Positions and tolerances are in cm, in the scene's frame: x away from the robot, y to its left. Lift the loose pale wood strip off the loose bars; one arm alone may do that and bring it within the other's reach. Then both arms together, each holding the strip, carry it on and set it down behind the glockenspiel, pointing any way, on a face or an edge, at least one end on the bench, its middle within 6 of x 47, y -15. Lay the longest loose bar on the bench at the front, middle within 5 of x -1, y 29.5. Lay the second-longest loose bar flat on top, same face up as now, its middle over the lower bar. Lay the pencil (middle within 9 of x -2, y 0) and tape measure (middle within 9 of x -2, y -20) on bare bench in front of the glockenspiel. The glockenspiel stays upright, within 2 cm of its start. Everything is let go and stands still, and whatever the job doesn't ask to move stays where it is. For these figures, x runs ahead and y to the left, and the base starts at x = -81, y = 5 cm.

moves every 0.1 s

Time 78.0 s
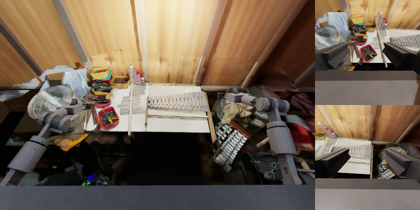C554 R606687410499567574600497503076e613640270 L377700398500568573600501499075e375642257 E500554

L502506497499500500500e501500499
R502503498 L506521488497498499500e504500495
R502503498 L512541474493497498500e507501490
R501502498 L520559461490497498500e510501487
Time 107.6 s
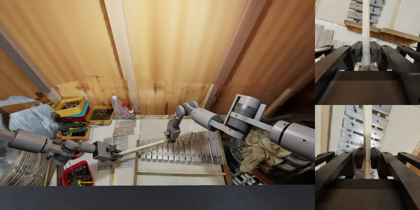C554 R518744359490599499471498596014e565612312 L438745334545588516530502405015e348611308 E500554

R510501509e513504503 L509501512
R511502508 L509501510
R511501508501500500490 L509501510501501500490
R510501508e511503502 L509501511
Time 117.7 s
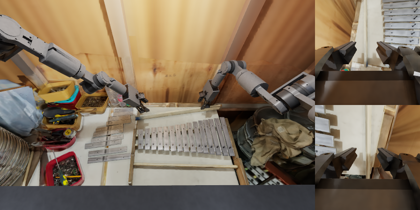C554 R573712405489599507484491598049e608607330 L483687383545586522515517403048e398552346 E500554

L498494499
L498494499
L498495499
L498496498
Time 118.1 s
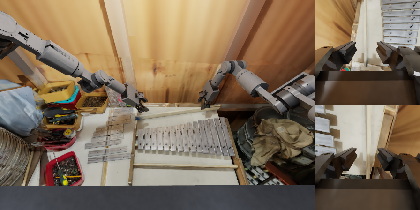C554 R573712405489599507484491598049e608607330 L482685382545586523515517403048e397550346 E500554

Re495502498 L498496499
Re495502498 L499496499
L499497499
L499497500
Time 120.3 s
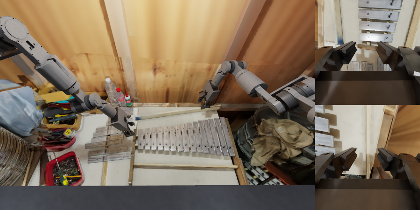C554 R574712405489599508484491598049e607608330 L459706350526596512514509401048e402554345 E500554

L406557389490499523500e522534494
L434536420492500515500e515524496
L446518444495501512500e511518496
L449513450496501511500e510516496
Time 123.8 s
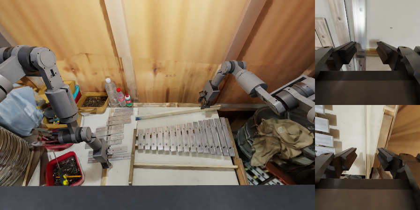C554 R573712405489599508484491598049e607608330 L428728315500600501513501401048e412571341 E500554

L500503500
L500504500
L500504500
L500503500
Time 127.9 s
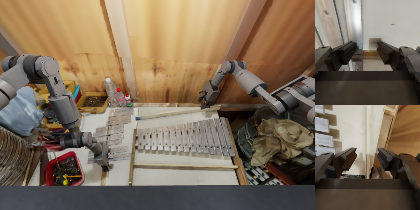C554 R573712405489599508484491598049e607608330 L428734313500600501513501401051e412577340 E500554

L500504497
L499504496
L499500497
L499497496
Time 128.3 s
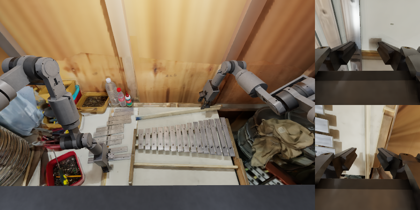C554 R573712405489599508484491598049e607608330 L428734312500600501513501401052e412578339 E500554

L499498496
hold
hold
hold
L500501500
L500500500
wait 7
L500499502
L500497503
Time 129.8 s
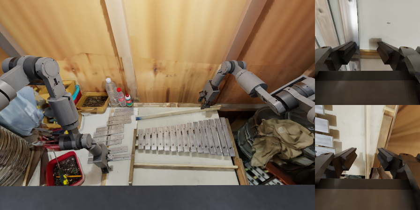C554 R573712405489599508484491598049e607608330 L428734310500600501513501401051e412577339 E500554

L505497506
L509498508
L509499507
L509500506500501500495
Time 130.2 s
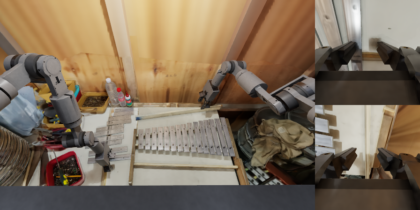C554 R573712405489599508484491598049e607608330 L430733312500600500513500401050e414576339 E500554

L508500505500501500495
L508500504
L507500505
L506500504
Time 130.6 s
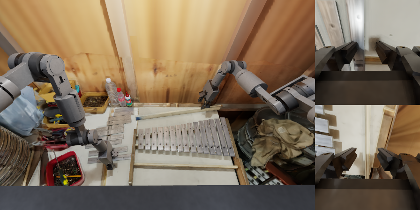C554 R573712405489599508484491598049e607608330 L433733314500600500513500401046e418575339 E500554

L505500503
L505500503
L504501504
L504501503
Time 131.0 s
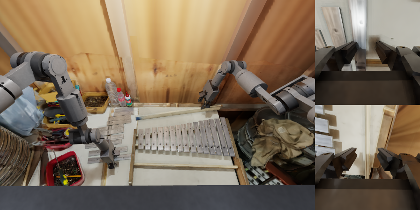C554 R573712405489599508484491598049e607608330 L435733316500600500513500401046e420574338 E500554

L504500502
L504500502
L503500502
L503500502
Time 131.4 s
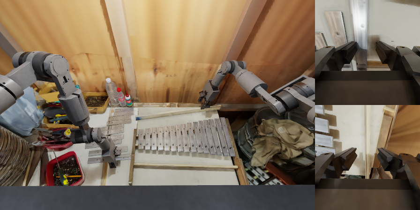C554 R573712405489599508484491598049e607608330 L437733317500600500513500401046e422573338 E500554

L503500502
L502500502
L501500502
L502501502
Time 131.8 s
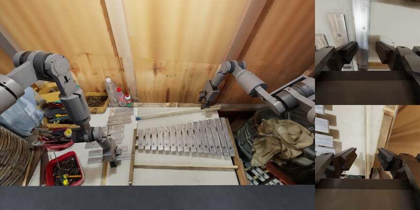C554 R573712405489599508484491598049e607608330 L437733317500600500513500401046e423573337 E500554

L502501503
L502500503
L502500503
L502501502
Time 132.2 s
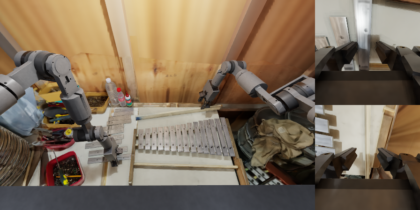C554 R573712405489599508484491598049e607608330 L438733319500600500513500401046e424573337 E500554

L502501502
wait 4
L499500501
L499501501
L500502501
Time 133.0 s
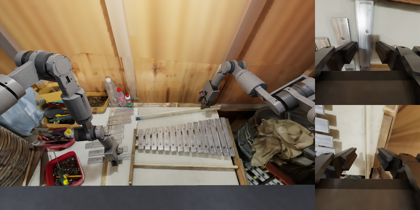C554 R573712405489599508484491598049e607608330 L439733320500600500512500401046e424573337 E500554

hold
L500502500
hold
L500502500
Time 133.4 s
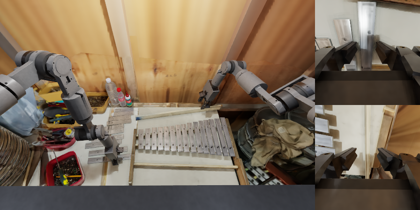C554 R573712405489599508484491598049e607608330 L439734321500600501512501401046e424573337 E500554

hold
L499502500
hold
L500500500
hold
L500499500
L499499500
hold
L500498500
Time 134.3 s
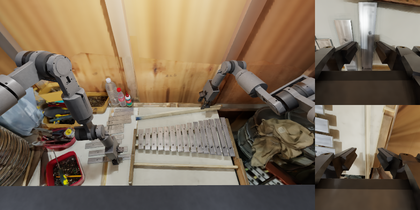C554 R573712405489599508484491598049e607608330 L439734321500600501512501401046e424573337 E500554

L500497499
L500497499
L500498499
L500499498
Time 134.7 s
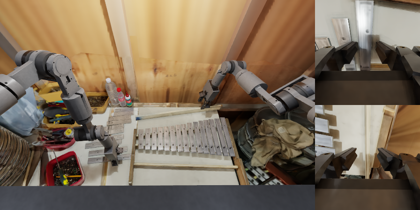C554 R573712405489599508484491598049e607608330 L439733319500600500512500401046e425573337 E500554

L500499497
L501498497
L501499498
L500501500
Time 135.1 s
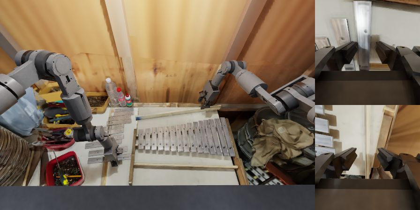C554 R573712405489599508484491598049e607608330 L439733319500600500512500401046e425572337 E500554

L500503500
L500502500
L500502500
L500503500
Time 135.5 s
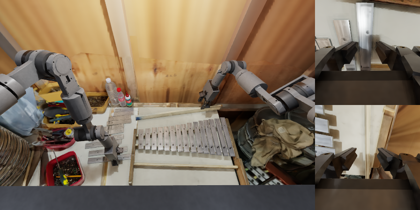C554 R573712405489599508484491598049e607608330 L439733320500600501512501401046e425572337 E500554

L500503500
L499502499
hold
L500501500
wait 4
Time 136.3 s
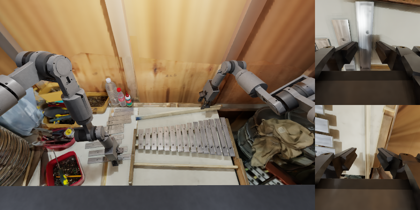C554 R573712405489599508484491598049e607608330 L439734320500600501512501401046e424573337 E500554

L500501499500500500460
L500501499500500500460
L500499501500500500465
L502502499500500500483e501505498
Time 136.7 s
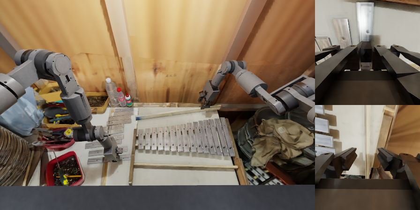C554 R573712405489599508484491598049e607608330 L439732319500600501512501401000e424572337 E500554

L500500500500500500505
L500500500500500500505 B500500500
L501501501500500500505
L501501500500500500505
